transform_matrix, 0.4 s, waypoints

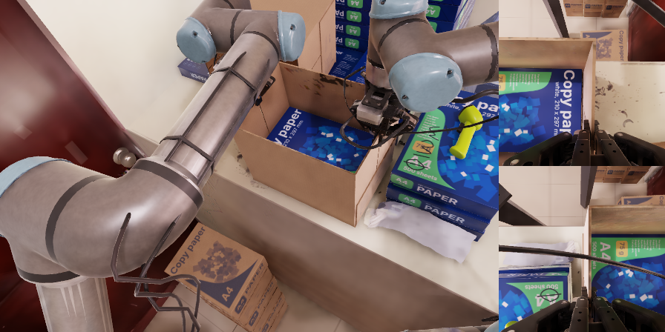R 435 -237 239, -1 1 -100, 71 70 0, 5. L 664 -11 236, -1 1 -100, 71 71 0, 5. Camera 3 -3 846, 60 6 -80, -19 -96 -22
right matrix: -0.700 0.714 -0.009 0.435 0.714 0.700 0.013 -0.237 0.015 0.003 -1.000 0.239; gripper: 0.005
left matrix: -0.705 0.709 -0.012 0.664 0.709 0.705 0.011 -0.011 0.017 -0.001 -1.000 0.236; gripper: 0.005

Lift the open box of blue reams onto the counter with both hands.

right matrix: -0.700 0.714 -0.005 0.437 0.714 0.700 0.010 -0.242 0.011 0.003 -1.000 0.237; gripper: 0.000
left matrix: -0.706 0.708 -0.004 0.667 0.708 0.706 0.005 -0.015 0.006 0.001 -1.000 0.236; gripper: 0.000
